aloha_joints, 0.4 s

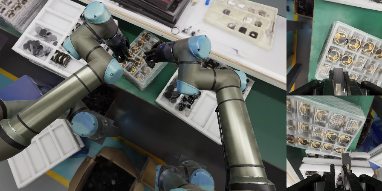R joints 111 -88 104 -127 -55 -63, 415 167 309, 5 64 -77, -100 -1 -7, 16. L joints 70 -112 118 -107 -99 64, 386 260 270, 11 -20 -97, 99 11 9, 21. Camera 67 17 1000, 23 11 -97, 43 -90 0
[1.224, -1.947, 2.062, -1.871, -1.735, 1.119, 0.24, 1.944, -1.544, 1.820, -2.215, -0.959, -1.105, 0.18]

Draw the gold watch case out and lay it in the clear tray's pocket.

[1.224, -1.947, 2.062, -1.871, -1.735, 1.119, 0.00, 2.016, -1.501, 1.815, -2.252, -0.940, -1.130, 0.19]
